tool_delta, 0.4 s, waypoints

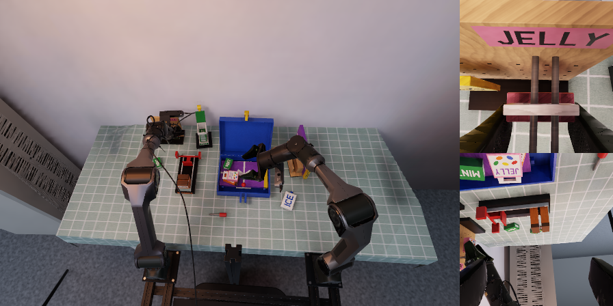R 39 846 434, -76 64 4, -11 -6 -99, 78. L -282 962 664, 0 87 49, 100 0 0, 42. Camera 1053, -2 86 50, 100 2 0

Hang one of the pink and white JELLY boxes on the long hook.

R507498483506504482501 L500501500500500500511
